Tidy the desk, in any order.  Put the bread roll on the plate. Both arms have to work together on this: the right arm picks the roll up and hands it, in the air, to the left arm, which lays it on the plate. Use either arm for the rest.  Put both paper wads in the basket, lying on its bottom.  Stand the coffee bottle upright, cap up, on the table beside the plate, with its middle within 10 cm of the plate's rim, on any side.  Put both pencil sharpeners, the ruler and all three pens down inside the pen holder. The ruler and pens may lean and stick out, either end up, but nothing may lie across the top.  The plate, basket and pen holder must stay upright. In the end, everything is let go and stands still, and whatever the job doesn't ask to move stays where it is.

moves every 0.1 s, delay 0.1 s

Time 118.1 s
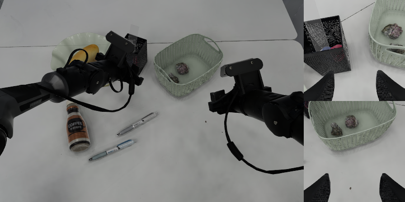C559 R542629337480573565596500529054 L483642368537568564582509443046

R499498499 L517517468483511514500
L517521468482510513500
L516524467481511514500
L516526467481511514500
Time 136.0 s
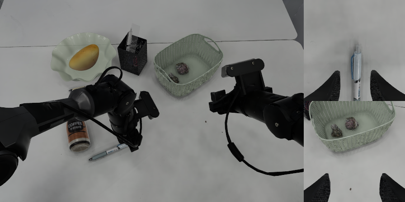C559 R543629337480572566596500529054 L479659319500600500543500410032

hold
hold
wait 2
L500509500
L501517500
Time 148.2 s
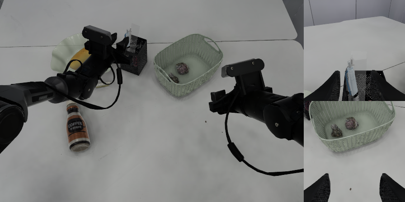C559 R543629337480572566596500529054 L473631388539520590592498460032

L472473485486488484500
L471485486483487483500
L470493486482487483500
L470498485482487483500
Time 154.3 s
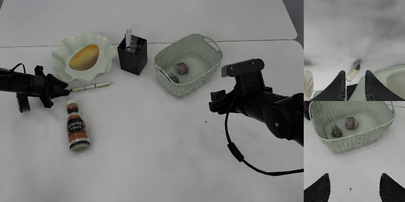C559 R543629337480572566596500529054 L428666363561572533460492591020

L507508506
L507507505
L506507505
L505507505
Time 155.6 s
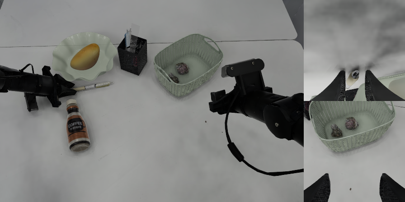C559 R543629337480572566596500529054 L432669365561572534460491591020

hold
L500500499500500500480
L500499499500500500480
L499499499500500500492
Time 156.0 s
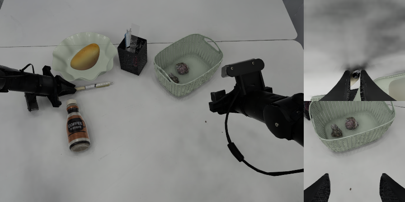C559 R543629337480572566596500529054 L432670365560572534460491591009

L499499499500499500492
L499499499500499500492
L499499499
L499499498
L499499498
L499499498
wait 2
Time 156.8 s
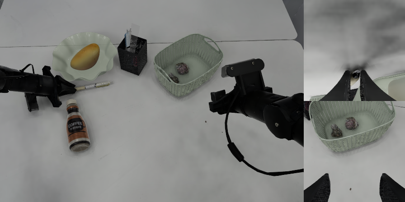C559 R543629337480572566596500529054 L432670366560572535459490591009

hold
hold
L497496495
L494493490
L493490487
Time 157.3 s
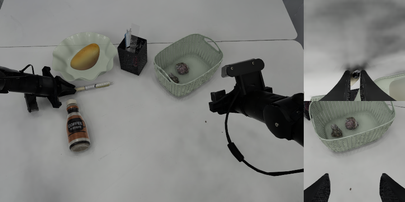C559 R543629337480572566596500529054 L432670364560572534459491591009

L491486487
L494480489
L497475489
L500475491
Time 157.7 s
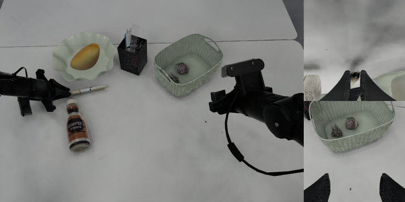C559 R543629337480572566596500529054 L429666360559573535459490591009

L502476491
L503480493
L503482494
L503487496
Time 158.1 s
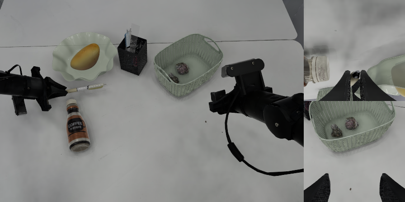C559 R543629337480572566596500529054 L428660357559573535459489591009

L502491498
L502494499
L502494499
L502494499
L502494499
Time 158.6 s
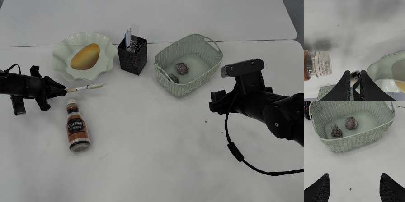C559 R543629337480572566596500529054 L429659357559573535459489591009

L501495500
L501497501
L500498501
L500498502
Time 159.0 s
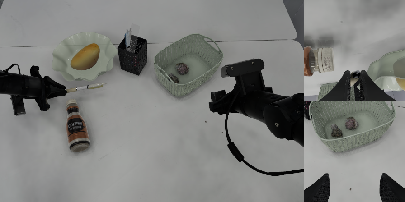C559 R543629337480572566596500529054 L429658356560572534460491591009

L500498502
L500498502
L500499501
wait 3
L501486499501502501493
L503473498502503501493
L507468501506508505493
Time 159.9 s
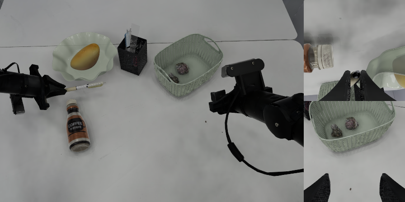C559 R543629337480572566596500529054 L429656357560572534460490591009

L511470504509512508493
L513477506512515511493
L516481507513517512493
L516482507514518512493
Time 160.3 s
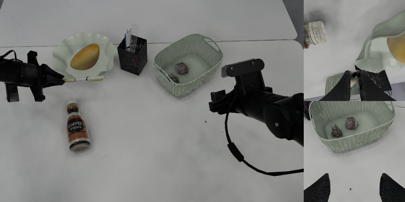C559 R543629337480572566596500529054 L431646358558574535473477593009

L515482509515518512493
L514482509516517512493
L514482510516517513493
L514482511516517513493
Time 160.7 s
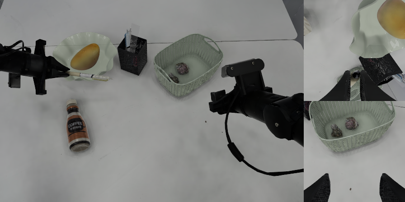C559 R543629337480572566596500529054 L436639361556575535495460592009

L514481512516517513493
L514481512517516513493
L514481512517516513493
L514480512517516514493
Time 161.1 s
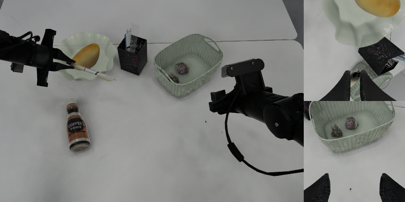C559 R543629337480572566596500529054 L441633363554576537519447583009

L513479513517516514493
L514479513518515514493
L514479514518515513493
L514478514518515513493
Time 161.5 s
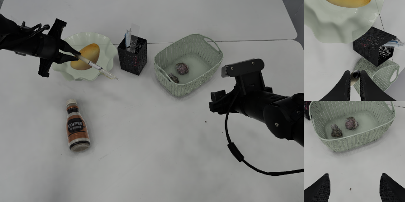C559 R543629337480572566596500529054 L446627366550577540541438567009

L514478514518515513493
L514477514519515514493
L515477514519515514493
L516476514519515514493
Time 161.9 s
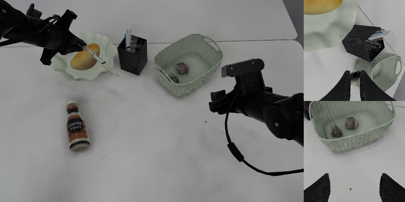C559 R543629337480572566596500529054 L450621370548576545560435547009

L516476514519515514493
L516475515519514514493
L515476515519514514493
L516476515519514514493
